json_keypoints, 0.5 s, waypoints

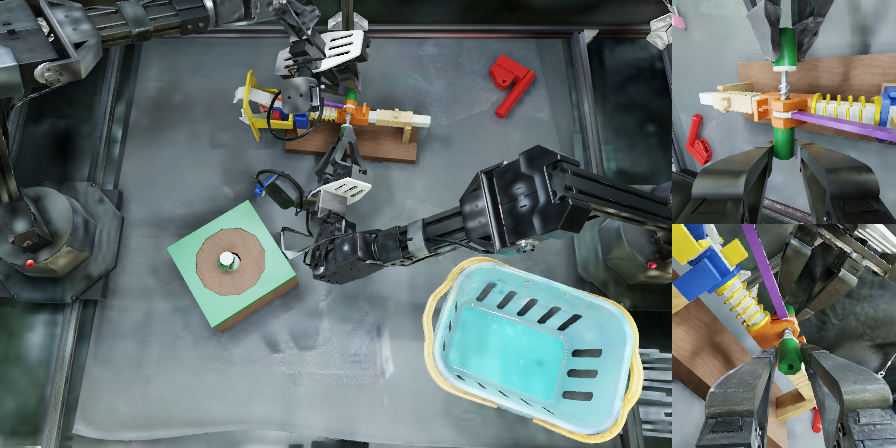R 160 1 92, 100 -7 2, -6 -50 86, 16. L 243 -8 97, -10 -46 -88, 10 88 -47, 16. Camera -248 -5 862, 32 2 -95, 2 -100 -2
{"right": {"points": [40.6, 9.4, 89.1, 161.3, 10.1, 76.6, 159.3, -7.9, 107.6]}, "left": {"points": [255.0, 47.5, 203.1, 244.8, 7.5, 89.0, 241.0, -23.7, 105.8]}}

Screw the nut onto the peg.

{"right": {"points": [39.6, 12.7, 92.0, 159.7, 6.0, 85.4, 158.3, -4.7, 102.2]}, "left": {"points": [253.8, 46.7, 203.2, 242.2, -0.2, 92.9, 240.2, -17.7, 102.4]}}
